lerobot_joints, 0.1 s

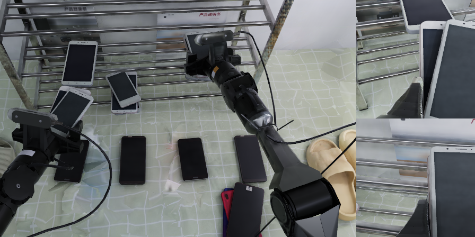R joints 13 116 -106 -11 19 12, 599 -164 255, 88 14 -45, 16 -99 2, 66. L joints -14 77 -53 -49 2 48, 414 184 253, 88 -25 -40, -28 -96 -2, 77. Camera -2 5 903, 53 -11 -84, -10 -99 6
{"right_j1.pos": 13.3, "right_j2.pos": 116.2, "right_j3.pos": -106.3, "right_j4.pos": -10.9, "right_j5.pos": 19.1, "right_j6.pos": 12.0, "right_grip.pos": 65, "left_j1.pos": -13.9, "left_j2.pos": 76.9, "left_j3.pos": -52.5, "left_j4.pos": -49.2, "left_j5.pos": 1.9, "left_j6.pos": 47.6, "left_grip.pos": 76}

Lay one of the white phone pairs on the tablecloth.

{"right_j1.pos": 12.7, "right_j2.pos": 117.0, "right_j3.pos": -105.8, "right_j4.pos": -10.1, "right_j5.pos": 17.9, "right_j6.pos": 11.1, "right_grip.pos": 78, "left_j1.pos": -18.4, "left_j2.pos": 75.0, "left_j3.pos": -45.3, "left_j4.pos": -50.4, "left_j5.pos": -3.8, "left_j6.pos": 46.8, "left_grip.pos": 60}
